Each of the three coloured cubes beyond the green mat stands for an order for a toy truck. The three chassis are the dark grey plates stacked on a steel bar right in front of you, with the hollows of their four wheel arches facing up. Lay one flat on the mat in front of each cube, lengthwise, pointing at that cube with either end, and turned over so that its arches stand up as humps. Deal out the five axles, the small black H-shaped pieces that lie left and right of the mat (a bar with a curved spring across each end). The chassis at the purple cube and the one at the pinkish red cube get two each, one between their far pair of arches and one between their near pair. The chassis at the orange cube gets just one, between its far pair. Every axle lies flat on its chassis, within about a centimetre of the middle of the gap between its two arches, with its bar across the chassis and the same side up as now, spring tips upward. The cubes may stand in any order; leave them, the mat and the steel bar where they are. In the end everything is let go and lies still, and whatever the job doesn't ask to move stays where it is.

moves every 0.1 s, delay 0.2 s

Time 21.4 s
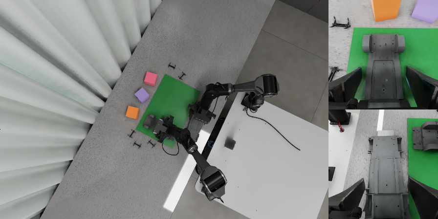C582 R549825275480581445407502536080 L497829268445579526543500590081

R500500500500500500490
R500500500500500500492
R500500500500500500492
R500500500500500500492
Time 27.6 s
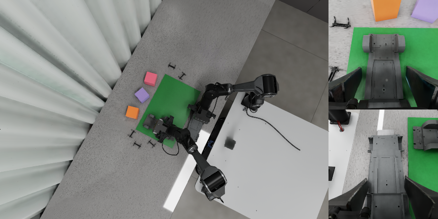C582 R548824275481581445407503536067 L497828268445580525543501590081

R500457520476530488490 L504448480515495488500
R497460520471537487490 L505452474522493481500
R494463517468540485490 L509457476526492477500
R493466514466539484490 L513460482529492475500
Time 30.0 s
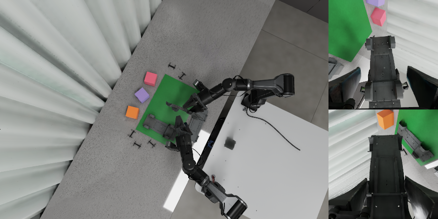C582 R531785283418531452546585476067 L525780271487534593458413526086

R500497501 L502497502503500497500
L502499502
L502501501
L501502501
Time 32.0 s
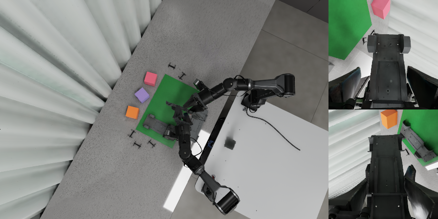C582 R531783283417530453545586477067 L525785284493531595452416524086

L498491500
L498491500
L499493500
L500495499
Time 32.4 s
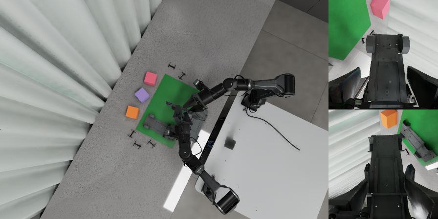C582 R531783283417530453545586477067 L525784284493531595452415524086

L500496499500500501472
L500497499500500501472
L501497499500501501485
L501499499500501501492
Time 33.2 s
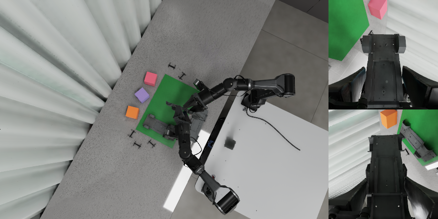C582 R531784283417530453545586477067 L525784284492530595453415523067

R499499500500500500511
R500499500
R500499500
hold
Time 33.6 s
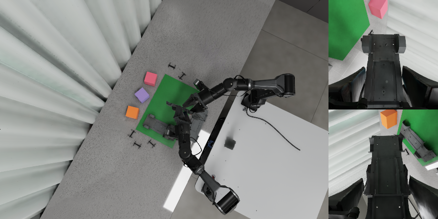C582 R531784283417530453545586477084 L525784284493531595453415524067

R511494506
R521489512
R534486518500500500505 L496504502493502507490
R541488521500500499505 L492508504486504514490
R539495519 L486520506476506523490
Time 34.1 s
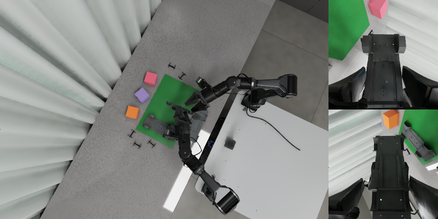C582 R537779287416529453543587477086 L525783284493531595455414525067

R533500517 L482534508468508529490
R519505510498500497500 L478542509463508533490
R507507505498500497500 L475543508462508536490
R499507503497501497500 L470541508464507538490
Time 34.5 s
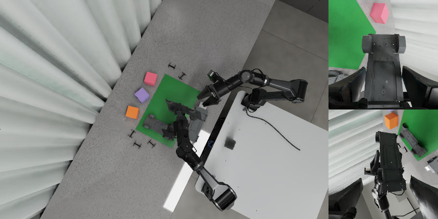C582 R549775292417529453542588479088 L523788287493557582485418556067

R496507503497501497500 L468538510465508540490
R496507503497501498500 L467537511466509541490
R496507503497501498500 L467535512467510542490
R496506503498501498500 L468536513470511541490
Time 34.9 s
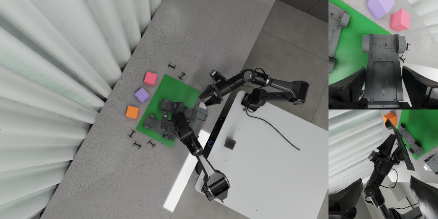C582 R550775292417530452543588479088 L517803289476582551519452586067

R496504502 L469537513472512539490
R497503501 L475533511482509529490
R498502501 L482528510492507519490
L487512508499505513490
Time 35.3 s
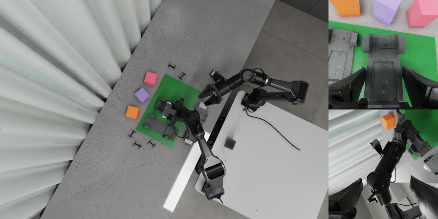C582 R549776292417530452544587478088 L512818291455585527537490592067

L490500509502505510490
L491493509503505510490
L492491509503506509490
L492491508502506509490
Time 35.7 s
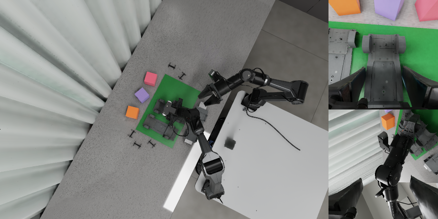C582 R549777292418530452545586477088 L511825291450584522538498592067

L492490508502506509490
L493490506501505508490
L494492504501504506490
L496493502501502504490
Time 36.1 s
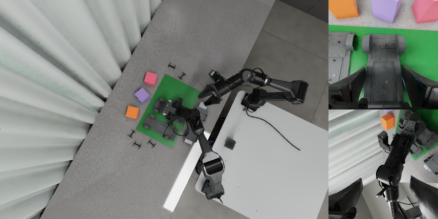C582 R549777293417530452545587477088 L510825292448581525541498591067

L497495500
L498495500
L499497500
hold
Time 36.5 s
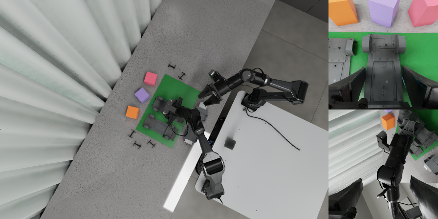C582 R549777293417530452545587477088 L509824293445579527543499590067

hold
L500505501
L501511501
L501515501
L502516501
L501513501
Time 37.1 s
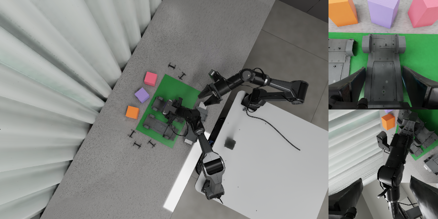C582 R549777293417530452545587477088 L509825293445579527543499590067

L501510501
L501509500
L501509500
L501509500
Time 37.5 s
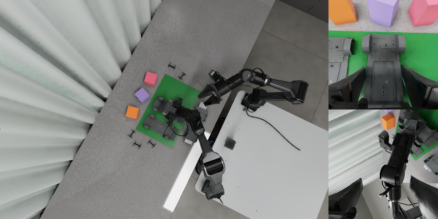C582 R549777293417530452545587477088 L509826293445578528543498590067

L501509500
L501508500498500499516
L501505499498500499516
L500503499499500499510
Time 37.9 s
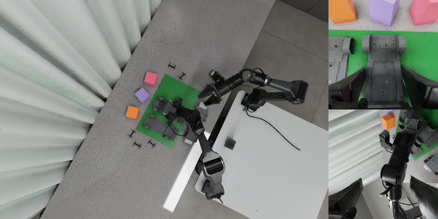C582 R549777293417530452545587477088 L509828293445579527543499590071

hold
hold
hold
L502486498
L503471497
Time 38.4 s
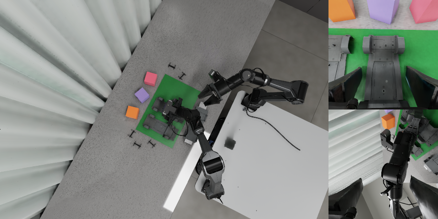C582 R549777293417530452545587477088 L509828293445579527543499590081

L514461489500512501500
L525455481501525501500
L535464475501538501500
L540476473501545501500
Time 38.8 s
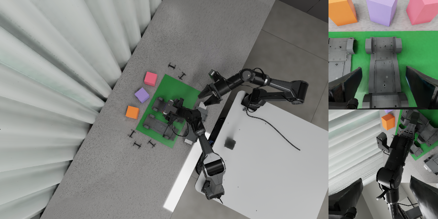C582 R549777293417530452545587477088 L513819290449580531552500585081

L541487473502548502505
L542491474502548501505
L543494476504548501505
L544495477504548500500
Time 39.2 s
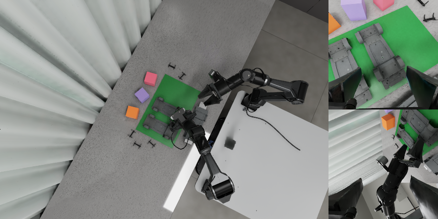C582 R549777293417530452545587477088 L527814277472582550589502546085

L544500477504547499500
L545503476503546498500
L539507481503538497500
L533508486503530495500
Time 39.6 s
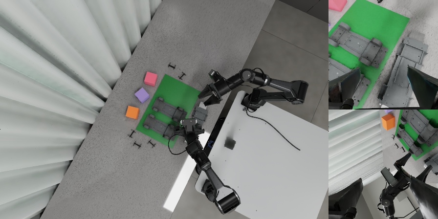C582 R549777293417530452545587477088 L539812267501581558600504492088

L522506495502516494500
L514503501502506493500
L509501505502500492500
L509502505502498491500
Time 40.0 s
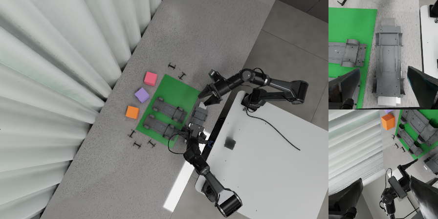C582 R549777293417530452545587477088 L545814262515582556593507465088

L509502505501498491500
L509502506501498491500
L507502505501498492500
L505502505501498494500
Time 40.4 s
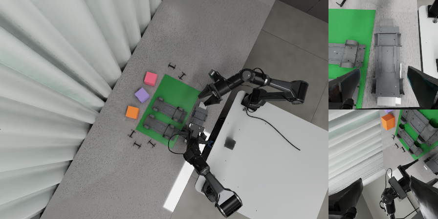C582 R549777293417530452545587477088 L546814262516581557594505465088

L503503503500499496500
L502503501
hold
hold
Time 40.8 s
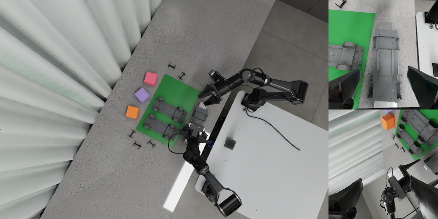C582 R549777293417530452545587477088 L547814263519579558594501467088

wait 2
L504513504500502499500
L507525508500504498500
L506529509501503499500
L504526508
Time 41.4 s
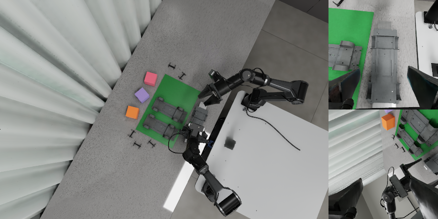C582 R549777293417530452545587477088 L548818263522579556594498465088

L501514506
L500505504
L500500503
L501499502
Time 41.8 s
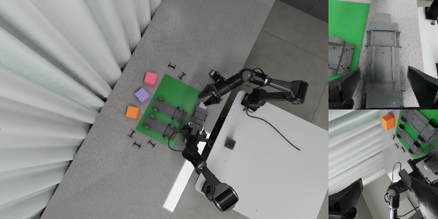C582 R549777293417530452545587477088 L549825265523579557593498465088

hold
hold
hold
hold
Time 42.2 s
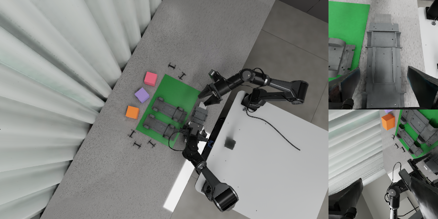C582 R549777293417530452545587477088 L549825265523579557593499464088

L500500500500501501471
L500499500500501500471
L500499500500500500483
L500500499500500500492
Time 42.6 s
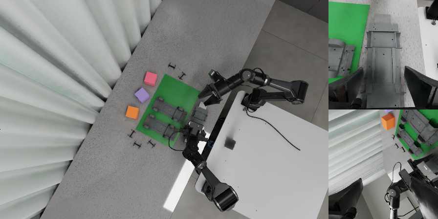C582 R549777293417530452545587477088 L549825265523579557593499464067

L500500500500500500492
L500499500500500500492
L500499500
L500500500
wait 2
L500486499
L500473499
L496459502501492491490
L494451504502485482490
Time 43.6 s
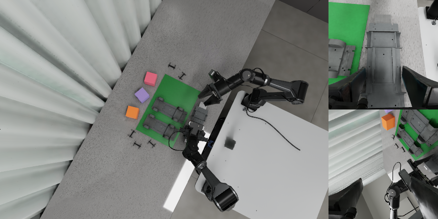C582 R549777293417530452545587477088 L549822266523579557593499464067

L491454506503477472490
L489458508504471465490
L489461510505469461490
L489463511505468460490
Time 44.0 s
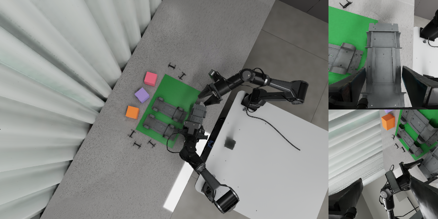C582 R549777293417530452545587477088 L546809267528571564596476485067

L489464512505468459490
L489465512505468459490
L489465511505469459490
L488466510506468459490
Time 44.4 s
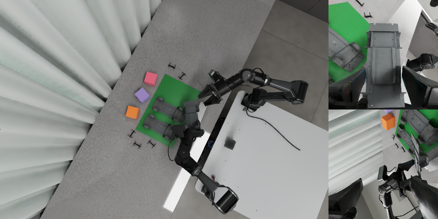C582 R549777293417530452545587477088 L541800271528556578576438517067

L487465510506468459490
L486465510506467459490
L486466510507467459490
L486467509507467460490
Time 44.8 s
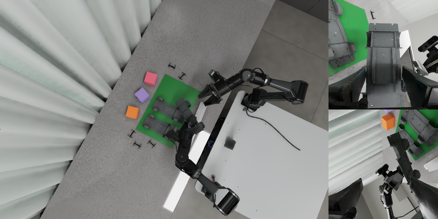C582 R549777293417530452545587477088 L536791274518542589533412535067

R486498495 L488468509507469460490
R471497491 L488470508506470461490
R464508488499500501500 L491475507506475467490
R464519489 L493480505505479473490
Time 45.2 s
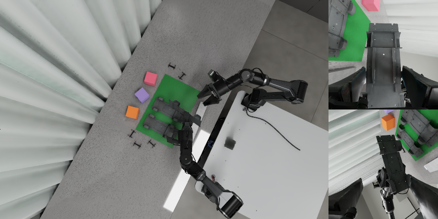C582 R545777292418531452545586477088 L530784277498534594480408533067

R477515492 L496484503504487484490
R490506495 L498487501504494493490
R500497495 L500488500503499499490
R504494494 L502489499
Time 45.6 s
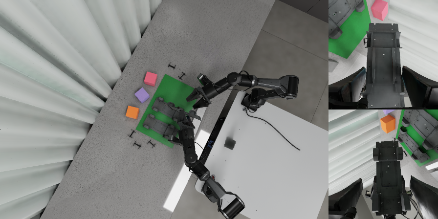C582 R535784290416531454545586475088 L528782278488533594453415524067

R504495494 L502489499
R504495494 L502489499
R504495495 L501490500
R504495496 L501492500
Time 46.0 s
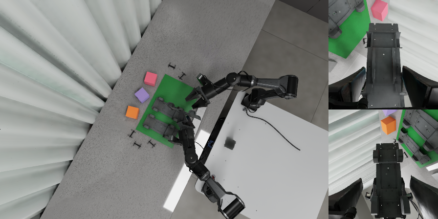C582 R535784290416530454545586475088 L528781278488532594453415523067

R504496497 L501495500
R503497497 L501498500
R502499498
hold
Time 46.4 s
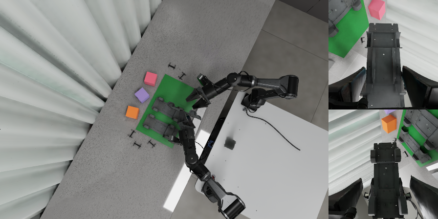C582 R535783289417529453544586476088 L528779278488531594453414522067

hold
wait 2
R490500497
R480501493
R471506490500501501500
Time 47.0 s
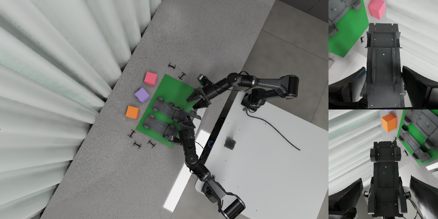C582 R536782288417529453544587476088 L528779278488531594453414522067

R466511490
R470511491500503501500
R477508492500503501500
R487502495
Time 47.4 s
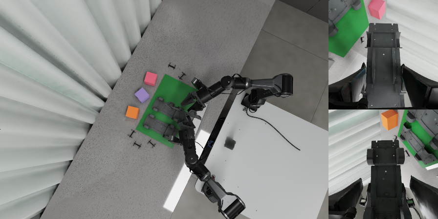C582 R527786284417530452544587477088 L528779278488531594453414522067

R493498498
R496496500
R497496501
R498496501
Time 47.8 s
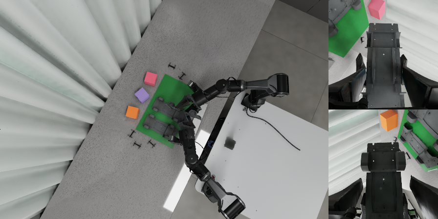C582 R524788282417530453544587477088 L528779278488531594453414522067

R498496501
R498497501
R499498500
R500499500499500500470
